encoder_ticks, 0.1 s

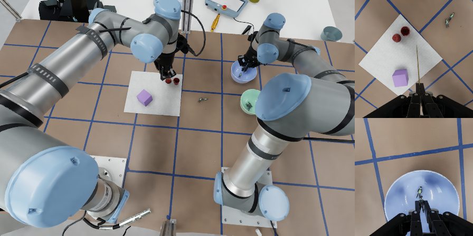R joints 80 -59 87 -119 -90 -3, 681 -358 82, 0 0 -100, -12 -99 0, 12. L joints -110 -102 -88 -86 94 24, 477 81 241, -10 10 -99, -70 -72 -1, 2. Camera 60 -9 883, 33 2 -94, 8 -100 1
2956,1376,3034,699,1026,2013,12,800,882,1048,1066,3116,2324,2

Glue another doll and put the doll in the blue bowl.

2955,1391,3050,668,1026,2115,0,800,882,1048,1066,3116,2324,0
